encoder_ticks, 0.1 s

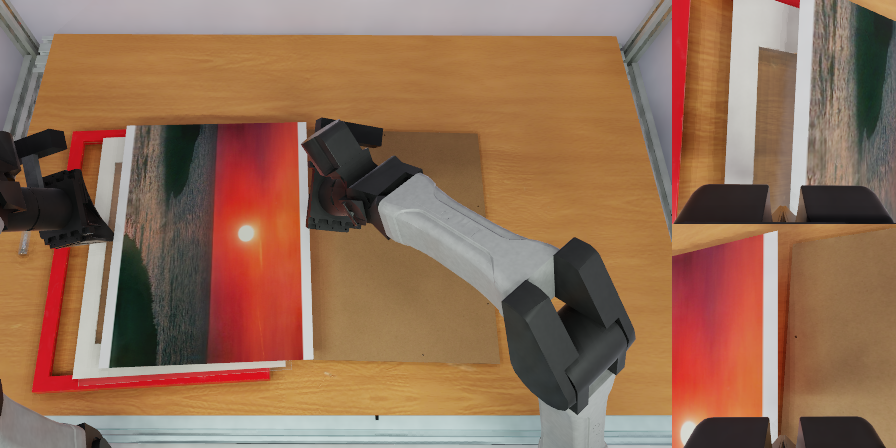R joints 39 118 90 -30 0 41, 358 26 61, 40 33 -85, 4 -94 -34, 0. L joints 18 99 66 -38 25 4, 336 341 60, 40 -32 -86, 8 -92 38, 0. Camera 18 5 843, 40 -1 -92, 0 -100 2
2497,3394,3070,1705,2045,2516,0,2251,3179,2793,1619,2337,2097,0

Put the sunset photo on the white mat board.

2503,3403,3070,1717,2031,2518,0,2246,3196,2790,1614,2357,2092,0
